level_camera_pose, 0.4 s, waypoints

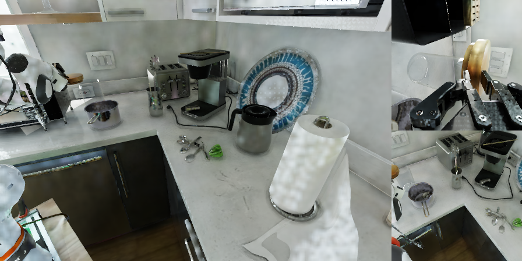R -669 288 971, -18 43 88, -9 -90 43, 24. Camera 527, -1 53 85, 100 1 0
R333572493482543588491410543024

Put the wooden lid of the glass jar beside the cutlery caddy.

R324571476477542588486409540000
